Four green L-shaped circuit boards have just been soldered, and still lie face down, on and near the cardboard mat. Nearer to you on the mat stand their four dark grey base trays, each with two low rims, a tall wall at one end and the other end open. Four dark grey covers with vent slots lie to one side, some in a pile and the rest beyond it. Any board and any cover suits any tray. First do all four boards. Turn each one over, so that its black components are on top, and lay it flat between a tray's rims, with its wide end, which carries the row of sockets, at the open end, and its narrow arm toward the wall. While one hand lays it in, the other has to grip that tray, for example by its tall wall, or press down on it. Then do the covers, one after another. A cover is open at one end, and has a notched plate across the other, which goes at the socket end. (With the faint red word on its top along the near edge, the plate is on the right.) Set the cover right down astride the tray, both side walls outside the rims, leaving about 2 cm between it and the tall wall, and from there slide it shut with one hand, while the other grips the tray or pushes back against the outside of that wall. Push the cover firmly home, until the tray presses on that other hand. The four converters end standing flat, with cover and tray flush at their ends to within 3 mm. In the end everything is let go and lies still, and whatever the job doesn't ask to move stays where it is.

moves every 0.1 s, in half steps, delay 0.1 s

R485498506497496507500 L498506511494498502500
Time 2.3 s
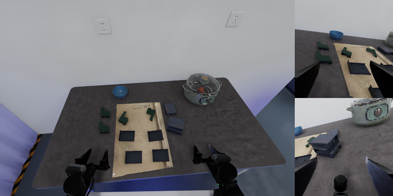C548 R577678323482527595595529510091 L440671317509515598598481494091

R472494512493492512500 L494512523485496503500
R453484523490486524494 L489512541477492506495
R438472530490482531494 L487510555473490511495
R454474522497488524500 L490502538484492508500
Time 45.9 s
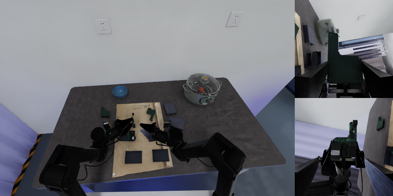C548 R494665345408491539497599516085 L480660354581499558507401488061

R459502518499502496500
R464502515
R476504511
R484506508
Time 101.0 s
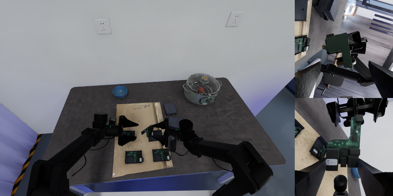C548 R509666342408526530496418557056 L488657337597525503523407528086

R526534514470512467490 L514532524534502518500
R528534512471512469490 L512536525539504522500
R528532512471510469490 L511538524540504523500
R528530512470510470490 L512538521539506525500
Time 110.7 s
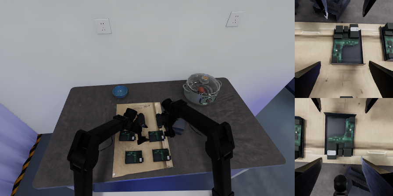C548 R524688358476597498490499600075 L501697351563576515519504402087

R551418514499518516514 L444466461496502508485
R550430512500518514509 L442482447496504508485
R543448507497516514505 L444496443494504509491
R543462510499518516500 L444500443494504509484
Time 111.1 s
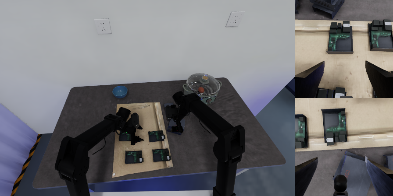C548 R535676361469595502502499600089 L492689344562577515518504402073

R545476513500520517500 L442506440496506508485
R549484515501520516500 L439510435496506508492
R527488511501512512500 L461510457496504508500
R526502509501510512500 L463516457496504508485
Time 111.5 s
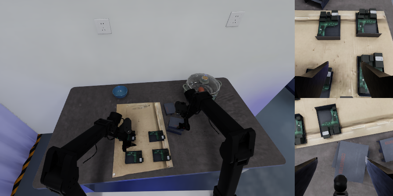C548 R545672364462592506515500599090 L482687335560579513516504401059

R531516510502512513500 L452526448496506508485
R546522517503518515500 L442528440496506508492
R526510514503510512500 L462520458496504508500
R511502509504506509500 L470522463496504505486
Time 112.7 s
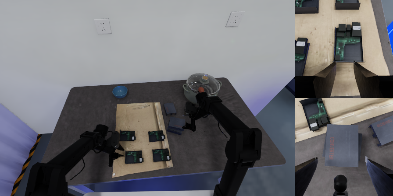C548 R556678367455588513528501596090 L466695319557581511511505401031

R496496501 L484516480496502505500
R497496499 L484516480496502505500
R497496499 L489512483495502503500
R496496498 L492510488495502503500
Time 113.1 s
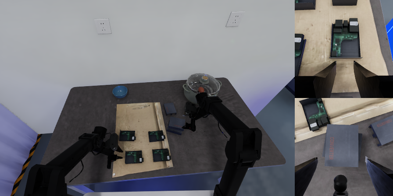C548 R556678367455588513529501596090 L465696318557582511511505401031

R497494499 L495508489495502503500
R496494501 L495508489495502503500
R496494501 L495508489495500503500
R496494501 L495508489495500503500
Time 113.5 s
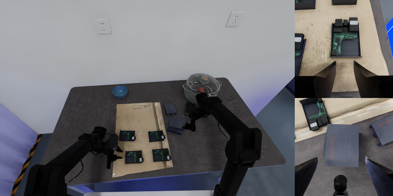C548 R556678367455588512529501596090 L464696318557582511511506401031

R496494501 L494508487493500505500
R496494501 L494508487493500505500
R496494501 L495508489495500503500
R496494501 L495508489495500503500
R497494499 L495508489495500503500
R498496501 L494508487493500505500
R500496500 L495510486493500505500
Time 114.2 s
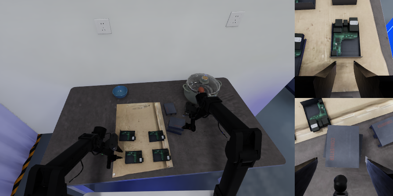C548 R556678367454588512528502596090 L464696318557582511511506401031

R500496500 L494510487493500505500
L495508489495502503500
L495508489495502503500
L495508489495500503500
L495510489493500505500
L494510487493500505500
L494508487493500505500
L494508487495500503500
L495510489495500503500
L495510489493500505500
L495508489493500505500
L495508486493500505500
L495510486495502503500
L494510487495502503500
L494510487493500505500
L495508489493500505500
R497508502 L495508489493500505500
R492514503 L495510489495500503500
R486526505 L495510486493500505500
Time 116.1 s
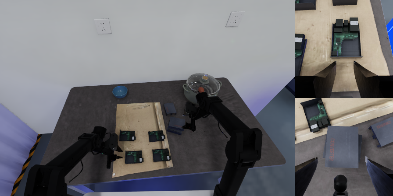C548 R556678367454588513528501596090 L464696318557582511510506401031

R485532503 L495510486493502505500
R487530502 L495508486493502505500
R489524502 L495508489495500503500
R492522503502502499500 L494510487493500505500
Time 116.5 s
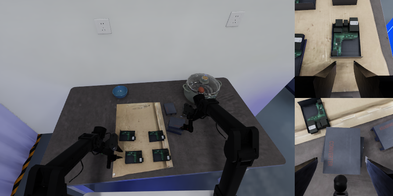C548 R553682368453587513528501596090 L464696318557582511510506401031

R492522503 L494510487493500505500
R492520503 L494510487493500505500
R497516502 L495510489493500505500
R498518501 L495510489495500503500
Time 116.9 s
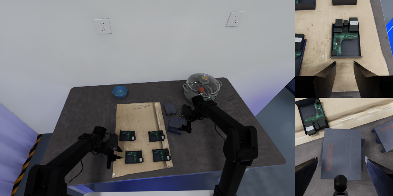C548 R551684368452587514528500596090 L464696318557582511510506401031

R498518501 L495508489
R500516500498502497460 L496508491
R500512500498502497460 L495506493
R502510499498502497460 L494506492
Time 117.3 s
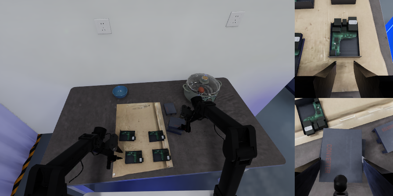C548 R551686369453587514528500596075 L464696317557582510510505401031

R502510499498502497460 L494506492
R502510499498502497460 L495506493
R502510499498502497460 L495506493
R502510499 L495506493
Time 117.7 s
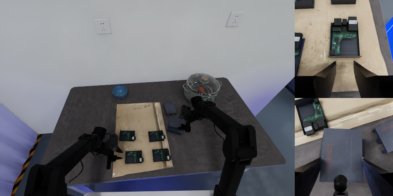C548 R551686369453587514528500596074 L464696317557582510510505401031

R503508498 L496506491
R503508498 L495506493
R503508498 L497504495
R503508498 L497504495
R503508498 L497504495
R503508498 L497504495
R503508498 L497504495
R503506498 L497504495
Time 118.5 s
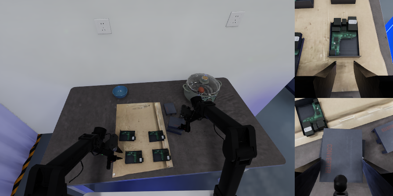C548 R551686369453587515529500596074 L464697317556582510510505401031

R503506498 L497502495
R503506498 L498502497
R503506498
R503506498
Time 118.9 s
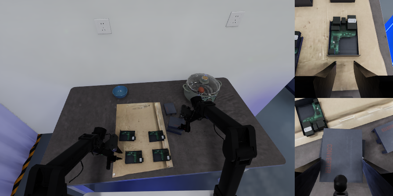C548 R551686369453587515529500596074 L464697317556583509510504401031

R503506498
R503484498
R502464496
R482452481502496499490
R457444469505492504490
R458454473506492505490
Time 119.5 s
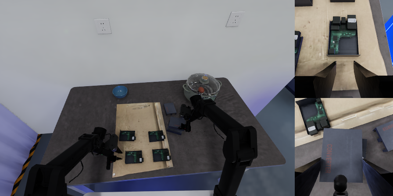C548 R549682367456589513528500596074 L464697317556583509510504401031

R456474467503494505490
R450484462503494505490
R435480457506490505490
R434480460509490506490
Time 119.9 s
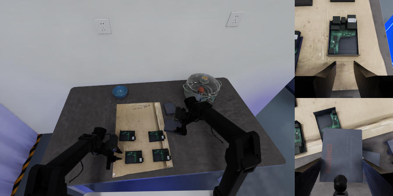C548 R540679359455589511522499597074 L464697317555583509511504401031

R436484459508492504490
R437486461506492505490
R437490461507492507490
R437494461507492507490
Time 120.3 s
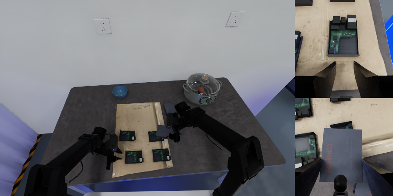C548 R527679348454588510515497599074 L464697317555583509511504401031

R436494459509490506490
R435496462509490506490
R435498462507492507490
R436502464507492507490
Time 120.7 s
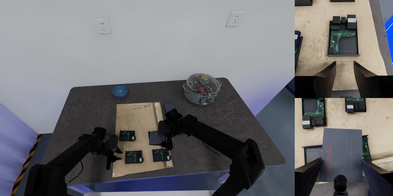C548 R515681339454588509508494599074 L464697317555583509511504401031

R438504462507492507490
R436506464507492507490
R437508465507494507490
R458500481505496507490
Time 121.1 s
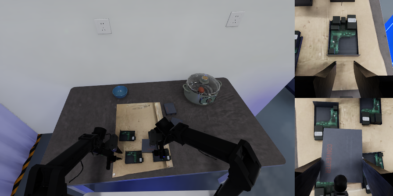C548 R505685330453588509502491600074 L464697317555583509510504401031

R464498486505496507490
R463498484505496507490
R459500479503494508490
R465498485503496508490
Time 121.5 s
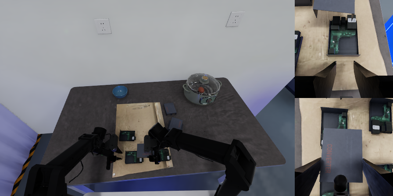C548 R499688325453588508499490600074 L464697317555583509510504401031

R470496491505498507490
R474492494505498507490
R477492494503498508490
R481492496503498508490
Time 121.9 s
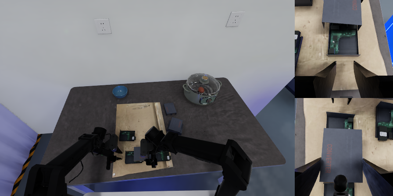C548 R496690323453588508498489599074 L464697317555583509510504401031

R479492495503498508490
R478490496503498508490
R478490496502498506490
R484488501502498506490
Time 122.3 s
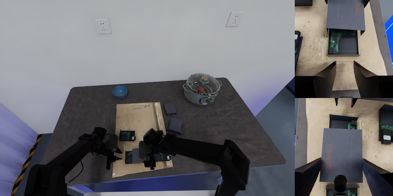C548 R493691321453588508496489599074 L464697317555583509510504401031

R488484503503500508490
R487482506503500508490
R487482506503500508490
R489482505503500508490
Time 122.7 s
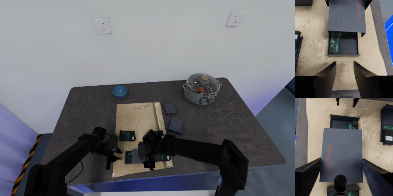C548 R493692321453588508496489599074 L464697317555583509510504401031

R489482505501500509490
R489482505501500509490
R491482504500498507490
R491482504502498506490
R489482502502498506490
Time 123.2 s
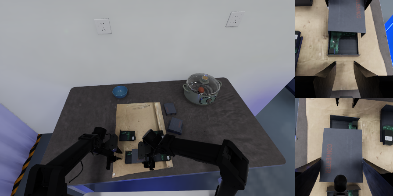C548 R493692321453588508497489599074 L464697317555583509510504401031

R489482505501498509490
R489482505501498509490
R488482503503498508490
R488482503503498508490
R489482505503498508490
R489482505501498509490
R489482505501498509490
R489482505503498508490
R489482502501498509490
R491482504501498509490
R488482503503498508490
R488482503501498509490
R489482505501498509490
R489482505503498508490
R489482502500498507490
R486486505501498509490 L504506502
R483490504501498509490 L505512504
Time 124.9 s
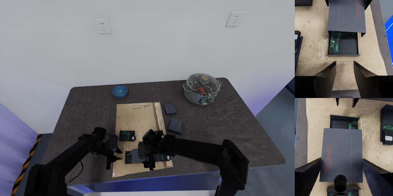C548 R493692321453588508497489599074 L464697316555583509510504401031

R476496504502498511490 L510522508
R472500505502496511490 L512528511504500502500
R471502503502496511490 L511522509
R472500505501496512490 L507514510
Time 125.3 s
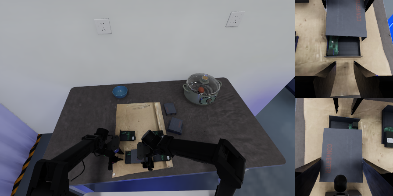C548 R491694321452587509496488599074 L465701317555583509509504401031

R476492504501498512490 L505506507
R481488504502498511490 L502502503
R483486504501498509490
R486486505501498509490
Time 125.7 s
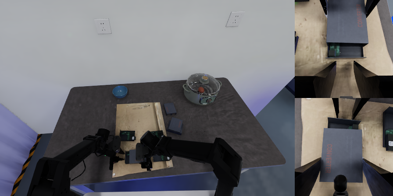C548 R489696322451587509496488599074 L466703318555583509509505401031

R487486506500498507490
R490486510500498507490
R491488508497498507490
R494492509493498505490
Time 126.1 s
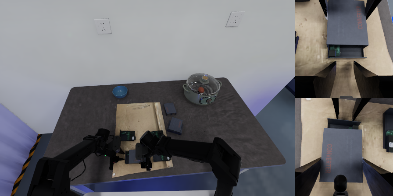C548 R489696322450586508496488599074 L466703318555583510510505401031

R496494508491498504490
R497498507488498501490
R499500506488498501490
R501502504488498501490 L503500501
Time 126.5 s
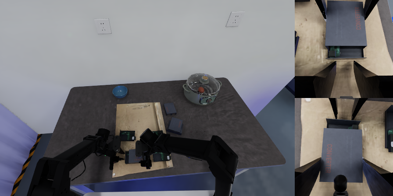C548 R488697323450587501495497600074 L466703318555583510510505401031

R502502503492500498490
R503502505 L504500499
R505502504 L504500499
R504502502 L506500501
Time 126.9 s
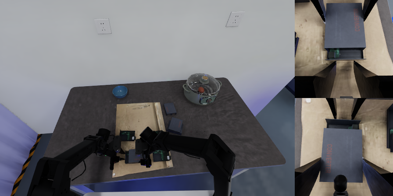C548 R488698324450587498495500600074 L467703318555583510510505401031

R504502502
R504500502
R499500503
R494500502498500501490 L503500501
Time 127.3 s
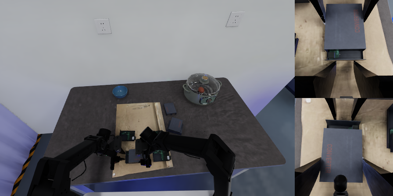C548 R488698324450587498495500600074 L467703318555583510510505401031

R487498502
R481498501 L503500501
R479496497499498503490 L506500501501500497500
R479494497499498506490 L507498500
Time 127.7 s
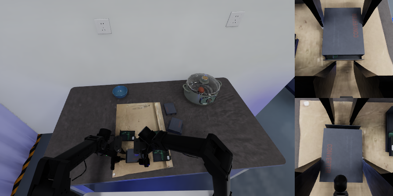C548 R485698324450587498495500600074 L468703318555583510510505401031

R477488499500496507490 L510494500501502494500
R474484498500496510490 L512492499502502492500
R471480496501494512490 L519488499502504489500
R467474494501494516490 L523484499501504487500
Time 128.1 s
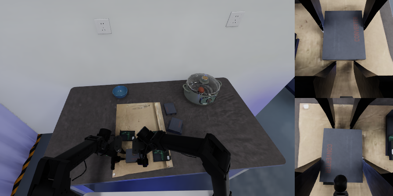C548 R484698324450587498495500600074 L468703318554583510510506401031

R465474495501494516490 L526484499501504484500
R459470494501492519490 L528482498503506483500
R457466493502492521490 L533478499502506482500
R451464492501490523490 L535476498503508479500
R449462493502490525490 L538476498503508479500
R448460492502490525490 L539474497501508477500
R448460492502490525490 L539474497501508477500
R448460492502490525490 L539474497503508476500
R448460492502490525490 L539474497503508476500
R448460492502490525490 L539474497503508476500
R448460492502490525490 L539474497503508476500
R448460492502490525490 L539474497503508476500
R448460492502490525490 L539474497501508477500
R448460492501490526490 L539474497501508477500
R455464494501492523490 L533478499501508480500
R461466495502492521490 L526482499501506484500
